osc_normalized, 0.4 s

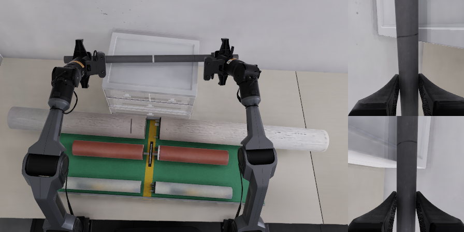R 594 -191 264, 69 30 -66, 68 5 74, 27. L 560 266 267, 74 -4 -67, -67 -4 -74, 27. Camera -15 0 1124, 39 -5 -92, 2 -100 6

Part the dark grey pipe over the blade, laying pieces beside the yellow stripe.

[-0.342, -0.012, 0.052, -0.007, 0.093, -0.027, 1.00, -0.293, 0.000, 0.051, -0.011, 0.094, -0.021, 1.00]
